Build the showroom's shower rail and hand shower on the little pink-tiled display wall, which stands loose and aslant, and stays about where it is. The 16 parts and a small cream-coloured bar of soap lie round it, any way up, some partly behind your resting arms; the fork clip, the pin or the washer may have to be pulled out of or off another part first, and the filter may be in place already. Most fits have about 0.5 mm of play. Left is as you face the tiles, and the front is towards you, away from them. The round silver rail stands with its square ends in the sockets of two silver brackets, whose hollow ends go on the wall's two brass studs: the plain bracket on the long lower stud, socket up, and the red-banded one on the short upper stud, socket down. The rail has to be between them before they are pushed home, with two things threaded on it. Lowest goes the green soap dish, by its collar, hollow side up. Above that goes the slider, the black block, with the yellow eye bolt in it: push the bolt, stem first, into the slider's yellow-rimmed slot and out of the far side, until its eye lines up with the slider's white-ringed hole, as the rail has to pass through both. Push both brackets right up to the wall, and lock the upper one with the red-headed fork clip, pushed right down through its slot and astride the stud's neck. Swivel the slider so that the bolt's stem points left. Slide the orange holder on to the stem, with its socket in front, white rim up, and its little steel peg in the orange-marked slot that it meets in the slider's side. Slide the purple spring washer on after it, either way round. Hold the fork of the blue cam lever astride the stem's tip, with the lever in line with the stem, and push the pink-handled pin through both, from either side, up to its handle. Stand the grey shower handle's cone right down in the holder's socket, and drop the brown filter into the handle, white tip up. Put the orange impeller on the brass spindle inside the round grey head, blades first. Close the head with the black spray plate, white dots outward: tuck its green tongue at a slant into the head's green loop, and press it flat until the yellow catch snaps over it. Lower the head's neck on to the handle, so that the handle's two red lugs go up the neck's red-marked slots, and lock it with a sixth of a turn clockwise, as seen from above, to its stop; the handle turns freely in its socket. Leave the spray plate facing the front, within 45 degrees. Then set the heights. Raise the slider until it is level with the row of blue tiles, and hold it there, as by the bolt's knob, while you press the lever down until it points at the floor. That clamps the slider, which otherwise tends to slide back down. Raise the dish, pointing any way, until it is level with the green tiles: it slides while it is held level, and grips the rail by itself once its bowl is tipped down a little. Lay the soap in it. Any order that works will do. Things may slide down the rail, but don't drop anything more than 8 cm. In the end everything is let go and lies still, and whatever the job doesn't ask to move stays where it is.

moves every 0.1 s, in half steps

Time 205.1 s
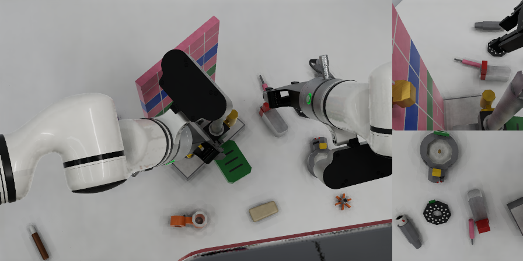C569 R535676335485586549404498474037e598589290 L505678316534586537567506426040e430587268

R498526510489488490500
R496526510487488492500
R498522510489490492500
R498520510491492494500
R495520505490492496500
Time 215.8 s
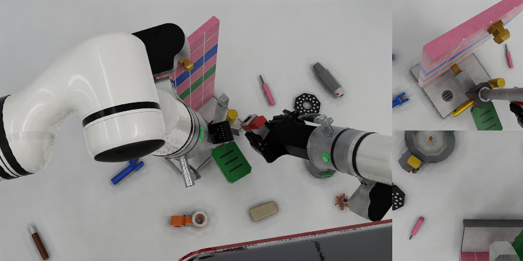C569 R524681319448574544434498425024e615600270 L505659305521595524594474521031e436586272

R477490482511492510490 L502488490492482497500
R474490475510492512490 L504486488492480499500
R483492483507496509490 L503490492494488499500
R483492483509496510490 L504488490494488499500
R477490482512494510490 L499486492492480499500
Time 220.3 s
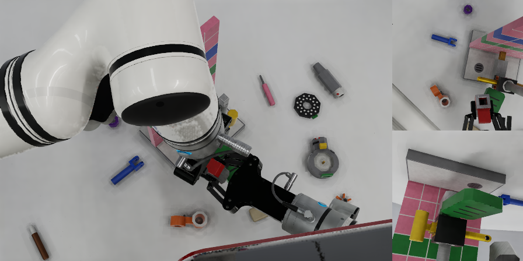C569 R504675302421529554449517416024e599619225 L504645296512598514551482584031e447582277

hold
hold
L502510500
L504522503500500502500
L504530503
L506530503
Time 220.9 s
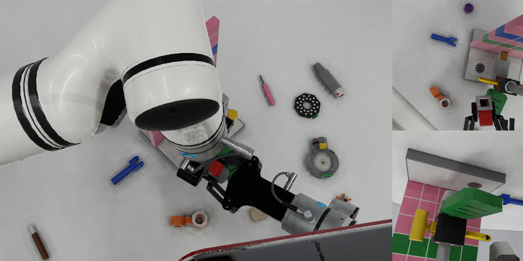C569 R504675302421529554449517416024e599619225 L505649297511598514551483584031e448584276

L506532503
L504530503
L502518502500500502500
L502520502
L504524503
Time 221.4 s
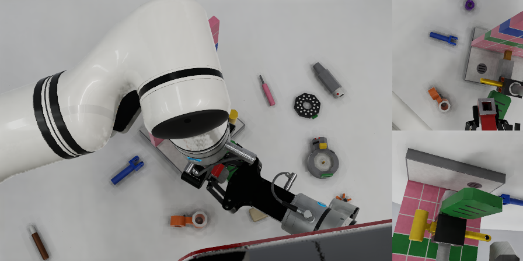C569 R504675302421529554449517416024e599619225 L506655297510599514551483584031e449587275

L504526503
L504524503
L502522502500502502500
L502520502
L502516502
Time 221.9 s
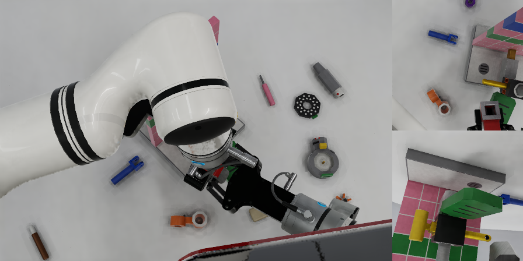C569 R504675302421529554449517416024e599619225 L507660298509599513552484584031e449589274

L502516500
L502516500
L502510500
L500508502
L500510502
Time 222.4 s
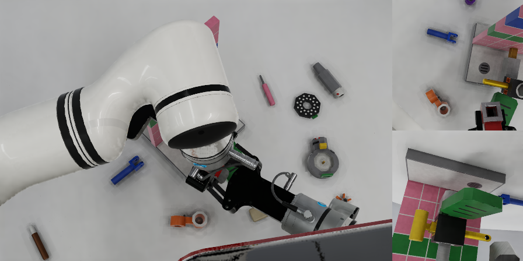C569 R504675302421529554449517416024e599619225 L507663298509599513552484584031e450590274

L500512502
L502510500
L500510500
L500508500
L500508502
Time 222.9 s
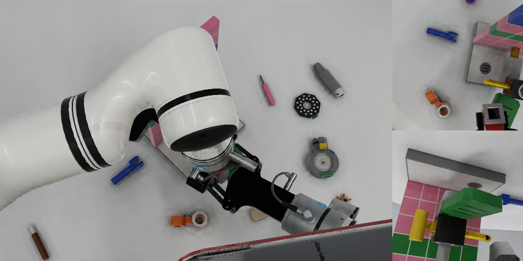C569 R504675302421529554449517416024e599619225 L507665298509599513552484584031e450591273

L500506502
L500506500e495492503
L500506500e495492503
L497504504
L497506504
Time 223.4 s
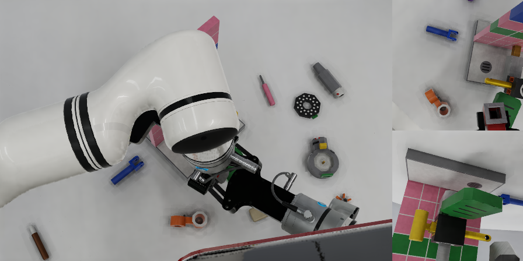C569 R504675302421529554449517416024e599619225 L508666298509599513552484584031e450590274

L497506504
L497506504
L500506502
L500506500
L500506500
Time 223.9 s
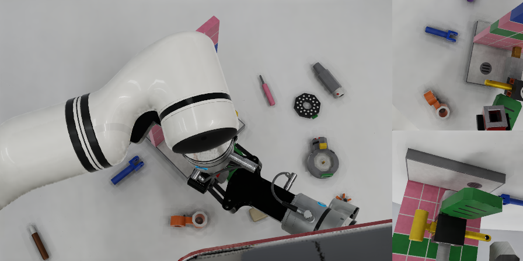C569 R504675302421529554449517416024e599619225 L507667299509599513552484584031e450591274

L500506500
L500506500
hold
hold
hold
hold
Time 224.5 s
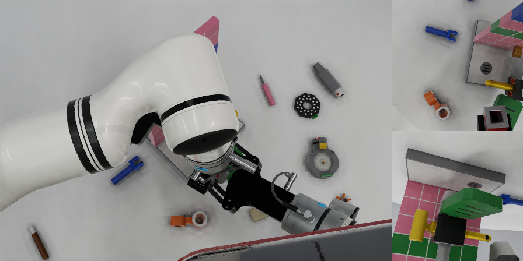C569 R504675302421529554449517416024e599619225 L508668299509599513552484584031e450591273

L500500500500500500469
L500500500500500500469
L500500500500500500481
L500500500500500500481
L500500500500500500481
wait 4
L502498498
L507494495
L509492493
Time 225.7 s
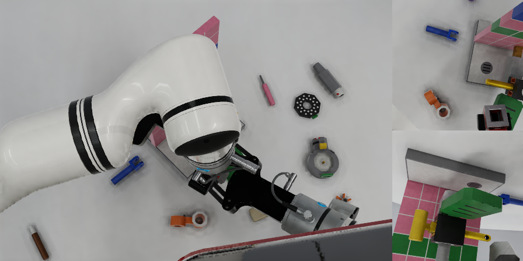C569 R504675302421529554449517416024e599619225 L508668298509599513551484584019e450591273

L509492493
L509494495
L509494495
L509494495
L507494495
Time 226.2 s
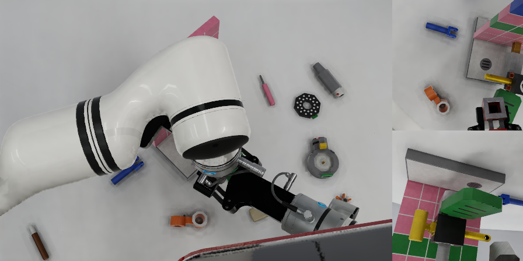C569 R504675302421529554449517416024e599619225 L509667297509599513551484584019e452591274

L507494495e501488506
L507494495e501486508
L507494497
L505496497
L505496497
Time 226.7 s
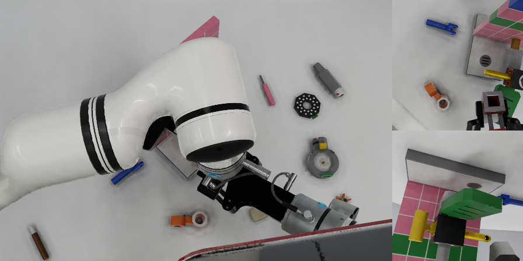C569 R504675302421529554449517416024e599619225 L511666296509599513551484584019e452589275

L502496498
L505496497
L505496497
L505496497
L505496497
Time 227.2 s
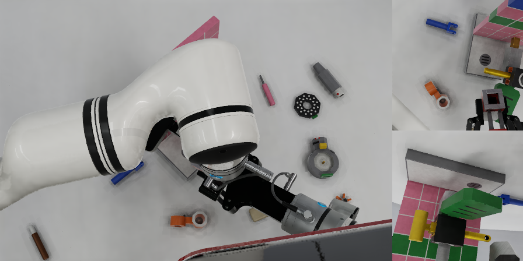C569 R504675302421529554449517416024e599619225 L511666296509599513552484584019e453589275

L507496497
L507496497e501488506
L505496497e501486506
L502494500
L500496500
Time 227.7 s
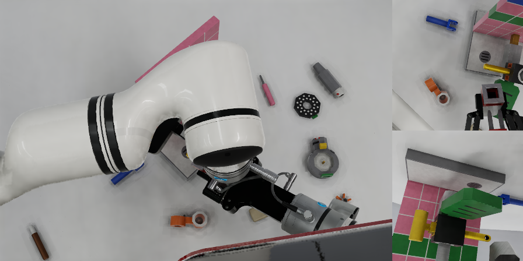C569 R504675302421529554449517416024e599619225 L512665295509599513552484584019e453587276

hold
hold
hold
L503492492501502496490
L509486483504504490490
L502486478507508483490
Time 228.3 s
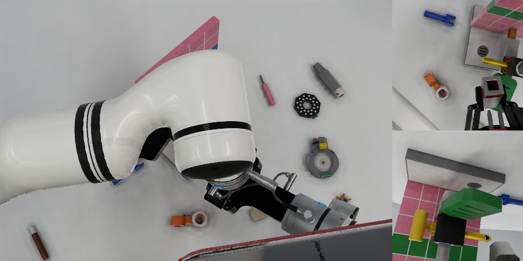C569 R504675302421529554449517416024e599619225 L514663292515598515553480582019e450588275

L491490478508510479490
L483494481508508479490
L480500485507508481490
L476506486509508483490
L474508487509506485490
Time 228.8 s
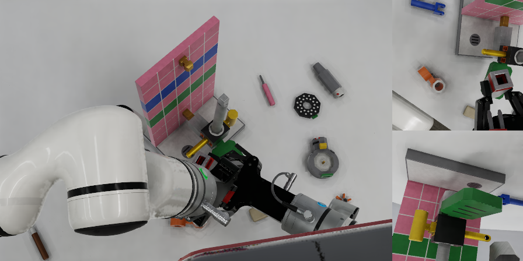C569 R504675302421529554449517416024e599619225 L510662288532593520556465575019e432593266

L476506486506506487490
L475510492506504491490
L472514495507504495490
L472516495506504499490
L474516496504504499490
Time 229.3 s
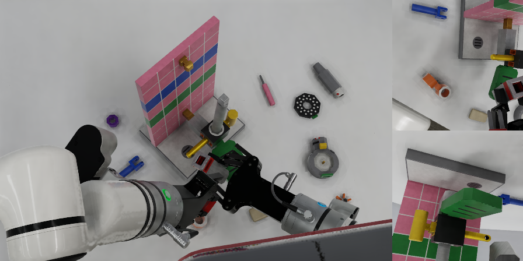C569 R504675302421529554449517416024e599619225 L504665285539589523558458570019e421594255

L476516496507504497490
L474516498507504497490
L478514496
L478514500504502503490
L477518502503502505490
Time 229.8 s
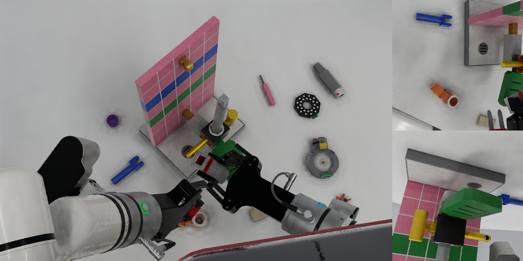C569 R504675302421529554449517416024e599619225 L499669284540588525560454566019e415594249

L477522502503502507490
L477522502503500507490
L477520502503502507490
L477520502503502507490
L475520502505502507490
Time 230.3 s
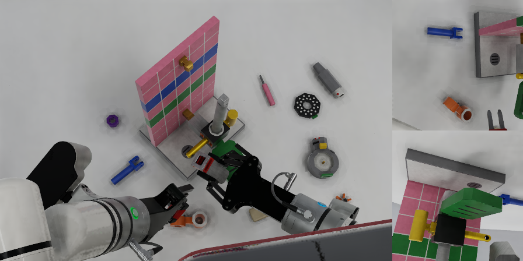C569 R504675302421529554449517416024e599619225 L493675285535590527564456563019e414594247

L480518501503502505490
L481520503503500507490
L481522507502500511490
L483524503502500512490e512506514
L483522505502502512490
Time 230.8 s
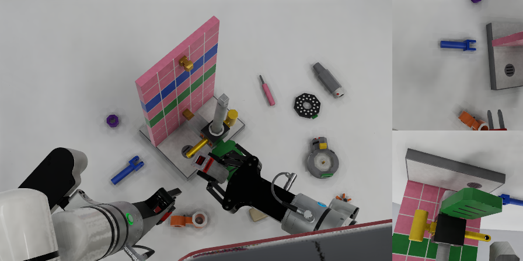C569 R504675302421529554449517416024e599619225 L488680285528592528567461562019e415596246

L483522505502502512490
L483522507502500512490
L489518502501502508490
L491518505500502510490
L489522506502500514490
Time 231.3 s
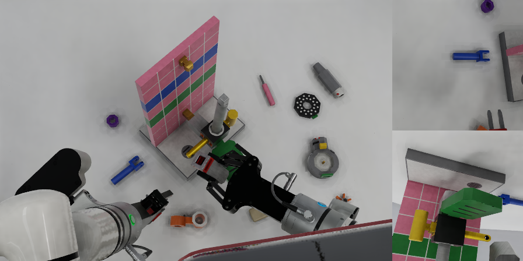C569 R504675302421529554449517416024e599619225 L484686286518594529572468562019e419598249

L489524506501500516490
L489524506499500516490
L489522506500500514490
L491522507500500514490
L489526506499500518490
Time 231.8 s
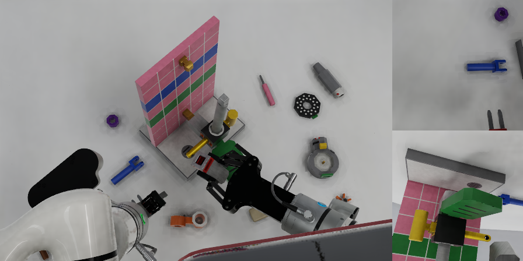C569 R504675302421529554449517416024e599619225 L480692287504596528575479562019e426601253

L492524509499500518490
L495524507499500518490
L495518505500500512490
L497518504500500512490
L495520507500500514490
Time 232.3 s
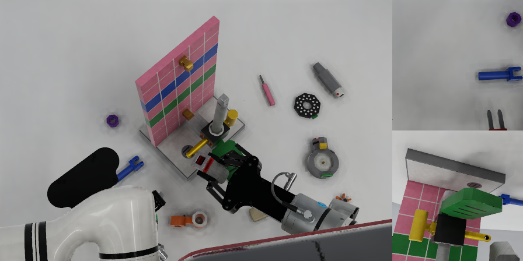C569 R504675302421529554449517416024e599619225 L477698289490596528577490563019e435605256

L499518506498502512490
L499516504498500512490
L497516504498500512490e535514500
L502512502499500508490e527514496
L500512502
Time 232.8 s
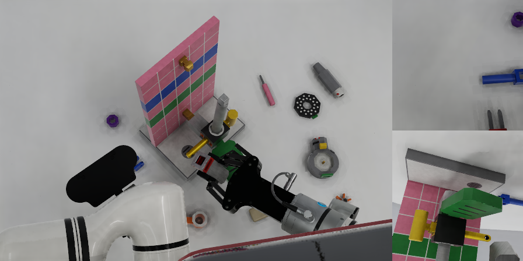C569 R504675302421529554449517416024e599619225 L476701290481595526578498563019e442607258

L500512500500500502490
L502512500
L504512501500500502490
L502512500
L504510501
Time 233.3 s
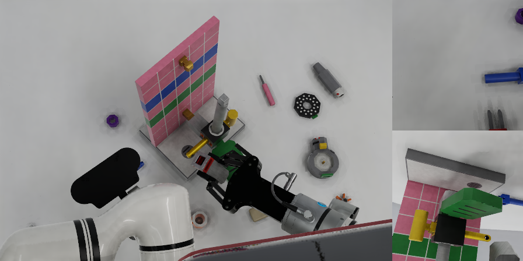C569 R504675302421529554449517416024e599619225 L476704290480594526577499563019e444608257

L502508500500502502490
L502506500
L504506501
L502506500
L502506500
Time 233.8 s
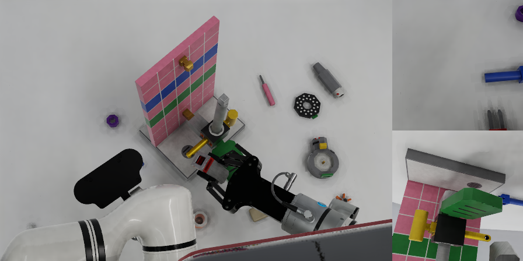C569 R504675302421529554449517416024e599619225 L476706290479594526578500563019e445609257

L502506500
L502506500
L502506498
L502506498
L502506498
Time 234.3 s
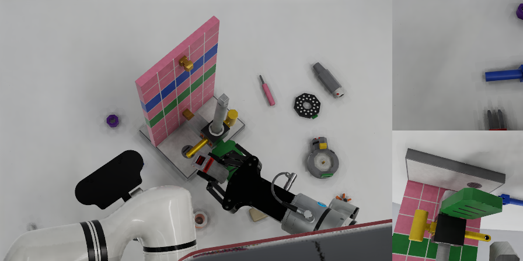C569 R504675302421529554449517416024e599619225 L476707290479594526578500563019e446609257

L502506500
L502506500
L502504500
L502504498
L502504498
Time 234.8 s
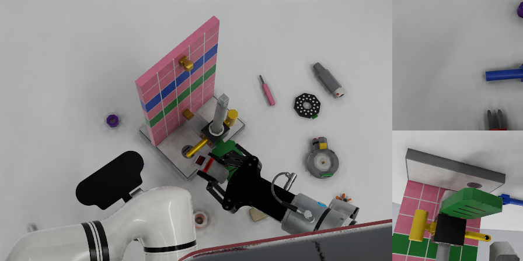C569 R504675302421529554449517416024e599619225 L476708290479594526578500563019e446609256

hold
hold
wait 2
L500502500500500500514
L500500500500500500512
L500500500500500500510
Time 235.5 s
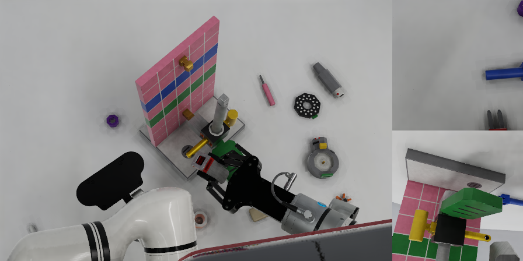C569 R504675302421529554449517416024e600619226 L476709290479594526578500563029e446609256

hold
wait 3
R502482500489502492490 L505480495
R504466503480504485490 L510460489
R507450505481504481490 L512450492503504494500
R515454509479504478490 L511448494506508491500
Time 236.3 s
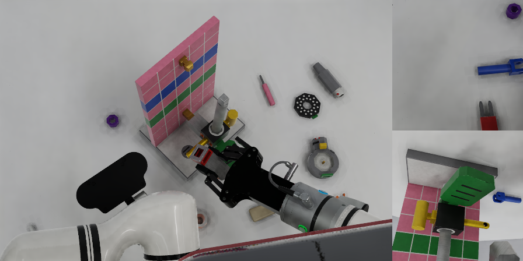C569 R504667303426543551447509416024e609615236 L479701288483595527579497561030e443608257

R512446512481504479490 L511446496509516483500
R510444516482506477490 L516446499512522476500
R505442517479506478490 L516448501515522474500
R503440519479506480490 L518448503515522474500
R502440523481506479490 L522450504516524476500
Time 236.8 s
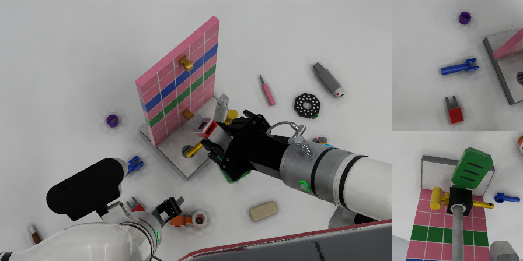C569 R506653307439565545442502418024e609606267 L486687288510592539586472542030e426602252

R499442520481506479490 L521450506516524476500e432480448
R498446522483506479490 L526452504516524474500e435480440
R498450522483506481490 L523454508516520474500
R499458528481508479490e433420582 L527456507518522477500
R501462533481510479490e436418568 L529454509520522475500
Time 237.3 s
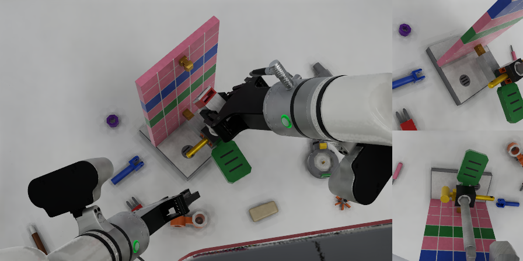C569 R506641313455582535436498423024e592592291 L495674289540579547584448517030e412595241

R501472531487508482490 L522464504515516480500e470486450
R502484523490506486490 L512476504512512488500e481494458
R503492519492506488490 L513480506510510488500
R503490519492506488490 L511480506510508488500
R501496518492506488490 L511478506510508488500
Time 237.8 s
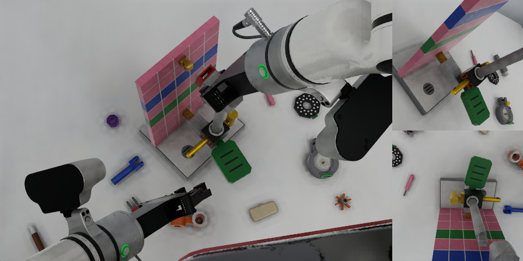C569 R506638318467590529432499427024e582581297 L500667290555567550577436501030e407593232

R499500518491506490490 L513478504510510488500
R499502516491506490490 L513478506512510490500
R499502516492506488490 L513480506512510490500
R500504512493506491490 L513480506510510488500
R498504510495504493490 L513480504510510488500
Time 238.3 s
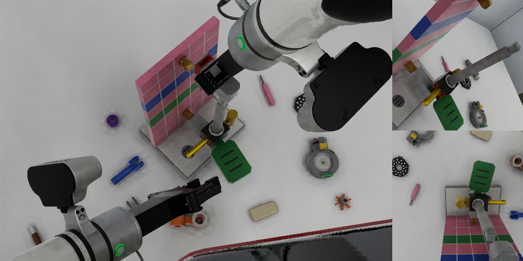C569 R506638322476594524429500430024e575577299 L505661292567555550568428487030e406593227

R501508508495504493490 L513478504512508488500
R501508508495504495490 L515478505512508490500
R501506504 L510488502507506493500
R502506502 L508488503505504493500
R500508500 L510486504508504491500
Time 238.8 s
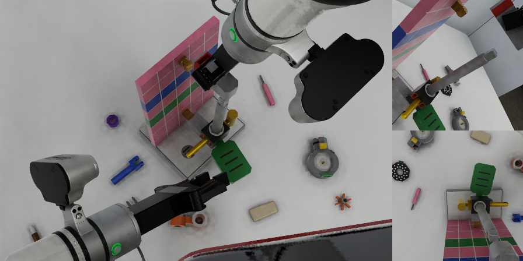C569 R505640323478595522427500431024e573576299 L508657292574545550561424477030e407595224

R502510500 L513484504510506491500
R502510502 L512486502507506493500
R502508502 L510486502507506493500
R502508502 L508488503505504493500
R502506500 L506492503503502494500
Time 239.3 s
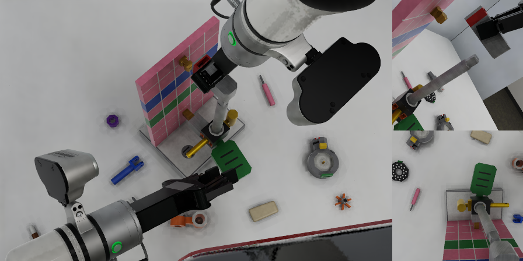C569 R505641323478595522428500431024e573577299 L511653293579537549555422470030e409598222

R502506500 L506492503505502495500
R502508502 L506492501505504495500
R502508502 L506492501505502497500
R504506501 L504492503505502497500
R504506501 L504492501503502496500
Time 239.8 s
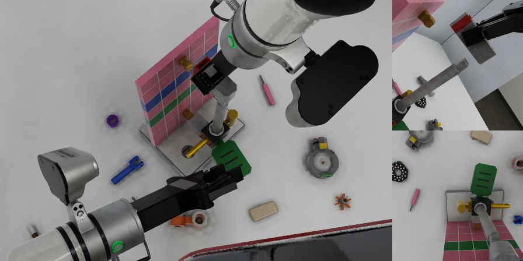C569 R505643323478595522427500431024e573578299 L512651293581532549552422465030e410599221

R502504502 L504494503503502496500
R500504502 L504494503505502497500
R502504502 L502496502
R502504500 L502496500502502498500
R502504500 L502496502
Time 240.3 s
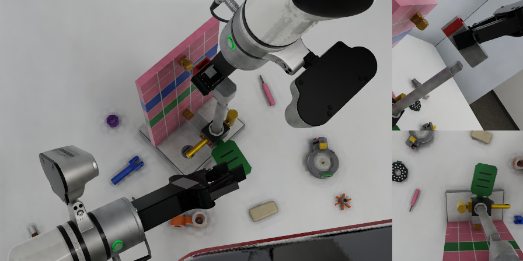C569 R505643323478595522427500431024e573578299 L513650293583529548549422463030e411600220

R502504500 L502496502503500496500
R502504502 L504494503
R502504502 L504496501503502496500
R502504500 L502496502
R502504500 L502496502
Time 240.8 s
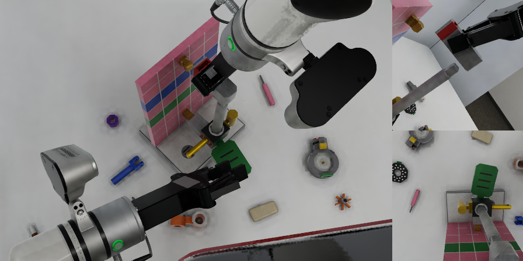C569 R505644323479595522427500431024e573579299 L514649293584526548547421461030e412601220

L504494503502502498500
R500504500 L504494501
L502496502503502496500
L502496502
hold
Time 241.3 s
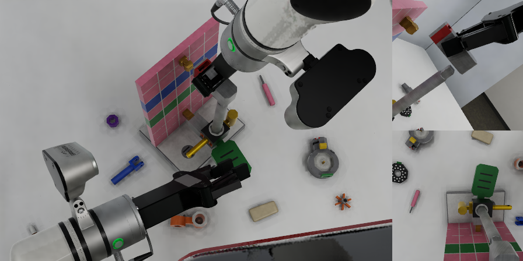C569 R505645323479595522427500431024e573579298 L514648293585524547545421459030e412602220

hold
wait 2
R500502500502502500490
R500502502502506500490
R498504500
R500504500
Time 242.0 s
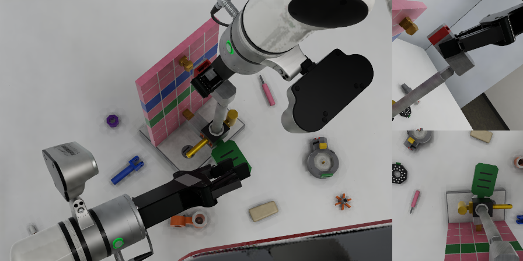C569 R505645323479595523426500433024e573580298 L514648293585524547545421459030e412602220

R500504500
hold
R500504502
R502504502
R502504500
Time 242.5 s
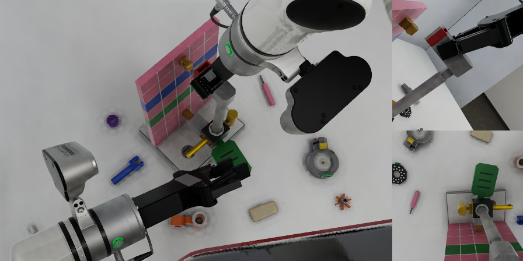C569 R505646323479595523426500433024e573580298 L514648294585524547545421459030e412602220

R500504500
hold
R500502502
R502504502
R502504502
